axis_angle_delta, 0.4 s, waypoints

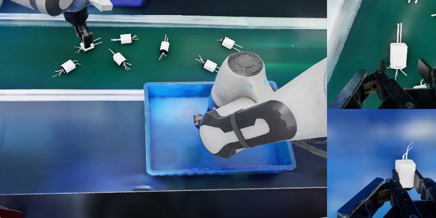R 334 -195 47, -1 -1 -100, -2 100 -1, 27. L 676 216 44, 0 1 -100, -87 -49 0, 55. Camera 0 7 857, 45 -6 -89, -3 -100 5

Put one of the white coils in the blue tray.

right position: 0.3 0.1 -0.7; rotation: 0.79 -0.51 -0.33 0.7; gripper: 0.0
left position: 0.0 0.0 0.0; rotation: -0.53 0.80 -0.28 0.3; gripper: 5.5
